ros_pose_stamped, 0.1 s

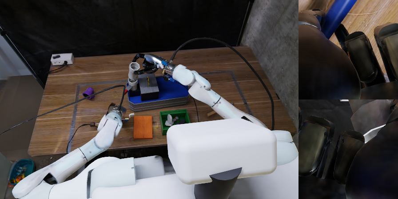R 599 124 283, 5 93 -37, -98 -2 -18, 47, tips 32 -130 246, 33 -191 247, 32 -137 143, 51 -142 133, 63 -144 118. L 428 237 62, 2 23 -97, 100 1 3, 15, tips -38 153 232, -40 178 232, -17 148 143, 1 155 132, 19 160 122. Camera -149 142 1039, 58 -7 -81, -12 -99 0
right_pose: {position: {x: 0.5992, y: 0.1238, z: 0.2834}, orientation: {x: -0.627, y: 0.540, z: 0.344, w: 0.444}}
right_gripper: {position: 0.0468}
right_thumb: {thumb_x: 0.0320, thumb_y: -0.1297, thumb_z: 0.2458}
right_index: {index_x: 0.0335, index_y: -0.1910, index_z: 0.2472}
right_middle: {middle_x: 0.0316, middle_y: -0.1372, middle_z: 0.1434}
right_ring: {ring_x: 0.0508, ring_y: -0.1415, ring_z: 0.1326}
right_little: {little_x: 0.0626, little_y: -0.1436, little_z: 0.1184}
left_pose: {position: {x: 0.4277, y: 0.2372, z: 0.0618}, orientation: {x: -0.696, y: -0.709, z: -0.092, w: 0.072}}
left_gripper: {position: 0.0148}
left_thumb: {thumb_x: -0.0384, thumb_y: 0.1532, thumb_z: 0.2317}
left_index: {index_x: -0.0397, index_y: 0.1777, index_z: 0.2323}
left_middle: {middle_x: -0.0171, middle_y: 0.1483, middle_z: 0.1432}
left_ring: {ring_x: 0.0009, ring_y: 0.1553, ring_z: 0.1318}
left_little: {little_x: 0.0188, little_y: 0.1602, little_z: 0.1218}

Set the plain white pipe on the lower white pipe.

right_pose: {position: {x: 0.5992, y: 0.1238, z: 0.2835}, orientation: {x: -0.628, y: 0.539, z: 0.344, w: 0.443}}
right_gripper: {position: 0.0000}
right_thumb: {thumb_x: 0.0318, thumb_y: -0.1291, thumb_z: 0.2459}
right_index: {index_x: 0.0335, index_y: -0.1908, index_z: 0.2471}
right_little: {little_x: 0.0625, little_y: -0.1438, little_z: 0.1183}
left_pose: {position: {x: 0.4319, y: 0.2553, z: 0.0353}, orientation: {x: -0.694, y: -0.709, z: -0.092, w: 0.077}}
left_gripper: {position: 0.0000}
left_thumb: {thumb_x: -0.0386, thumb_y: 0.1528, thumb_z: 0.2319}
left_index: {index_x: -0.0396, index_y: 0.1775, index_z: 0.2323}
